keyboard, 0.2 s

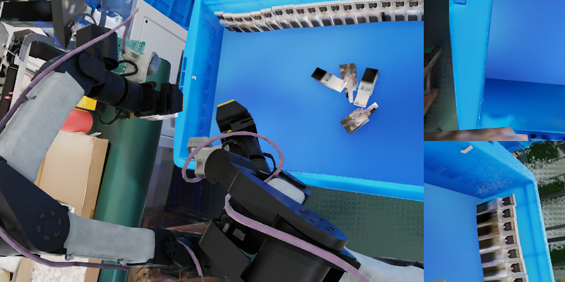R -326 682 155, -50 35 79, 19 -85 50, 50. L -470 649 180, 3 100 -4, 100 -3 -1, 81. Camera 882, -47 87 14, 88 47 0

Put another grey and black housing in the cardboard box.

R> d23 f8 w8 k7 e2 j2 L> a25 r6 s14 k1 e1 x15
